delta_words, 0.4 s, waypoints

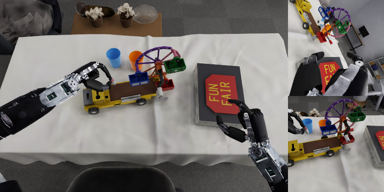R 256 570 213, -60 22 77, 37 -77 51, 56, tips 29 1 146, 17 79 143, 2 26 75, -14 30 76, -32 34 79. L -118 592 334, 74 65 14, -12 -7 99, 12, tips -16 31 138, -5 67 135, 6 33 70, 22 35 69, 39 39 69. Camera 772, 0 91 42, 100 0 0

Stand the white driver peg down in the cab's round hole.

R tipaway 0 open 6t500500500i500499500m500500500 L left 51 down 39 near 15 tipaway 3 cw 3 tipleft 12 close 12t500500500i500500500
